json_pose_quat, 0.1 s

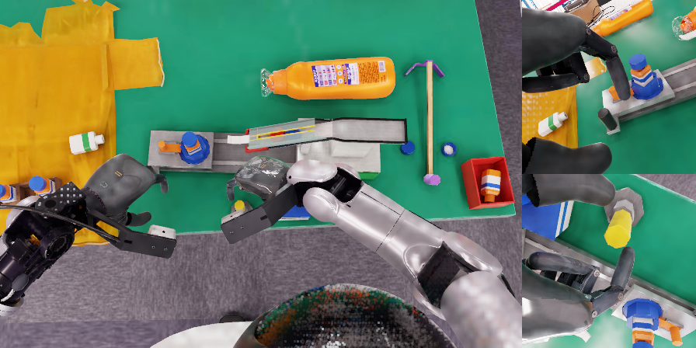R 310 47 69, -32 38 -87, 73 69 3, 41, tips 26 119 124, 35 132 154, 23 95 76, -2 102 77, -25 106 74. L 308 205 138, -4 -23 -97, -85 52 -9, 45, tips 48 -119 121, 48 -137 149, 20 -97 66, 0 -104 68, -17 -108 66. Camera 145 9 985, 24 0 -97, -1 -100 0
{"right": {"position": [0.310, 0.047, 0.069], "rotation": [0.232, -0.378, -0.889, -0.117], "gripper": 0.041, "thumb": [0.026, 0.119, 0.124], "index": [0.035, 0.132, 0.154], "middle": [0.023, 0.095, 0.076], "ring": [-0.002, 0.102, 0.077], "little": [-0.025, 0.106, 0.074]}, "left": {"position": [0.308, 0.205, 0.138], "rotation": [0.071, 0.482, -0.869, 0.090], "gripper": 0.045, "thumb": [0.048, -0.119, 0.121], "index": [0.048, -0.137, 0.149], "middle": [0.020, -0.097, 0.066], "ring": [0.000, -0.104, 0.068], "little": [-0.017, -0.108, 0.066]}}

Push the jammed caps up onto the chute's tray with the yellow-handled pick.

{"right": {"position": [0.308, 0.048, 0.064], "rotation": [0.233, -0.377, -0.889, -0.117], "gripper": 0.012, "thumb": [0.027, 0.127, 0.108], "index": [0.034, 0.123, 0.150]}, "left": {"gripper": 0.050, "thumb": [0.048, -0.120, 0.120], "index": [0.048, -0.136, 0.148]}}
